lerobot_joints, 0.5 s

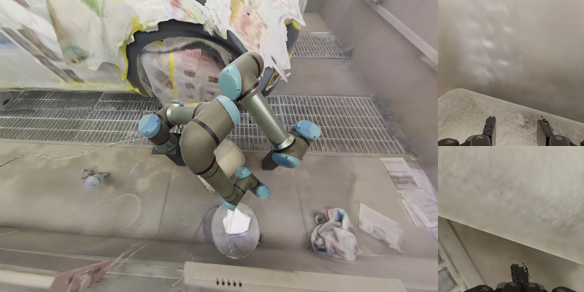R joints 142 -33 96 -126 -71 -11, 146 137 194, -52 -13 -84, -75 54 38, 0. L joints 324 -33 93 -123 -79 176, -155 -127 191, 41 26 -87, -78 59 -20, 39. Camera -352 5 1147, 43 4 -90, 5 -100 -2
{"right_j1.pos": 141.6, "right_j2.pos": -33.4, "right_j3.pos": 95.5, "right_j4.pos": -125.9, "right_j5.pos": -71.4, "right_j6.pos": -11.3, "right_grip.pos": 0, "left_j1.pos": 323.8, "left_j2.pos": -33.1, "left_j3.pos": 93.0, "left_j4.pos": -123.1, "left_j5.pos": -79.2, "left_j6.pos": 176.1, "left_grip.pos": 45}

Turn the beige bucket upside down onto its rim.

{"right_j1.pos": 141.9, "right_j2.pos": -30.9, "right_j3.pos": 96.6, "right_j4.pos": -129.7, "right_j5.pos": -71.3, "right_j6.pos": -11.0, "right_grip.pos": 0, "left_j1.pos": 323.4, "left_j2.pos": -31.1, "left_j3.pos": 94.9, "left_j4.pos": -126.9, "left_j5.pos": -79.3, "left_j6.pos": 175.7, "left_grip.pos": 0}
